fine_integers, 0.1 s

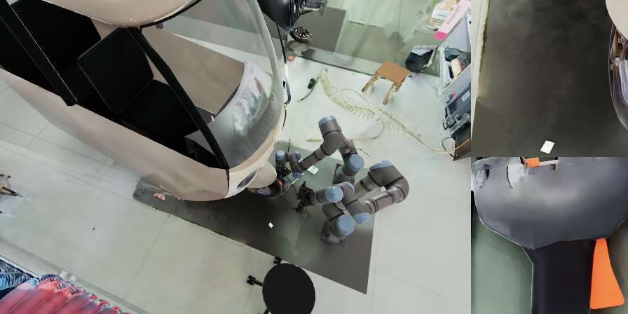R 483 -81 21, -21 15 -97, 57 82 0, 77. L 369 311 563, 47 1 -88, 2 -100 1, 87. Camera 517 887 1934, 19 -46 -87, -93 -37 0
48269,-8133,2080,-8655,-27599,-1122,7734,36917,31127,56259,-30476,-401,-7601,8702

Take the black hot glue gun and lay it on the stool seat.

47845,-7791,1879,-8647,-27560,-1084,7710,36918,31128,56258,-30477,-401,-7601,8706
